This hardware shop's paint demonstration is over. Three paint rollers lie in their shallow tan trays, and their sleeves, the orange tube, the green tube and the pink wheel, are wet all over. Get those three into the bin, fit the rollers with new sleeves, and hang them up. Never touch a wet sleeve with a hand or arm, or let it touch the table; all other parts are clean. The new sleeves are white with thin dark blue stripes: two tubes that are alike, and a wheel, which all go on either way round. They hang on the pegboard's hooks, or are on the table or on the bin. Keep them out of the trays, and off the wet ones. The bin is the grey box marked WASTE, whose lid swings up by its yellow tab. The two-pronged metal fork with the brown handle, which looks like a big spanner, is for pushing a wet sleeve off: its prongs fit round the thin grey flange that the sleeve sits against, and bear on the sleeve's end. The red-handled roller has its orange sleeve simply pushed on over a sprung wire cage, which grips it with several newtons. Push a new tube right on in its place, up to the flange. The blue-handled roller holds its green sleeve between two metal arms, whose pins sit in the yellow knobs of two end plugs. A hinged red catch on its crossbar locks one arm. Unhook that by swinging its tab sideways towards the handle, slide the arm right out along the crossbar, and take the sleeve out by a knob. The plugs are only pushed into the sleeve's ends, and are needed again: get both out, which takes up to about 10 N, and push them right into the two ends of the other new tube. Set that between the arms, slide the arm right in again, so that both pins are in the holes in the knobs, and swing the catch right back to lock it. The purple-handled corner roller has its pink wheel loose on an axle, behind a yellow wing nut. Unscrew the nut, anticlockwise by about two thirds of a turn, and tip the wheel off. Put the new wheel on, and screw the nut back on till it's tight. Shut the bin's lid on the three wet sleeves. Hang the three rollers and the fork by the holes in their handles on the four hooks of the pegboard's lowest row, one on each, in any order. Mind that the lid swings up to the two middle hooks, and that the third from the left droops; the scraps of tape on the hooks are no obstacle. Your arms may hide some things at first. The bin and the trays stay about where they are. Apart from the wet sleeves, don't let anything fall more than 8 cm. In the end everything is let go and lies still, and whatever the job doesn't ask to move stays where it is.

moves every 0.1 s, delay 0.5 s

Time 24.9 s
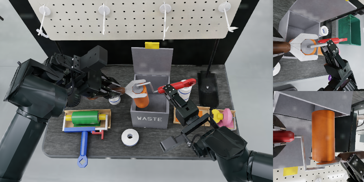C559 R515668351448498585491401492022e596621257 L476660344567574509504508400022e414632258

L500512499
L500509499
L500509500
L500510500
L500509500
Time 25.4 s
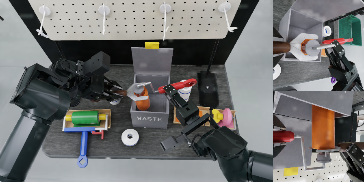C559 R515668351448498585491401492022e596621257 L476668345567574509504508400022e416632258

L500509500
L500509501
L500506500
L499503500
hold
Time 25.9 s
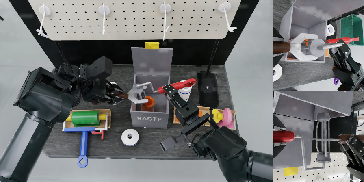C559 R515668351448498585491401492022e596621257 L477671345566574509504508400022e416633258

hold
hold
hold
L487502499
L474503499
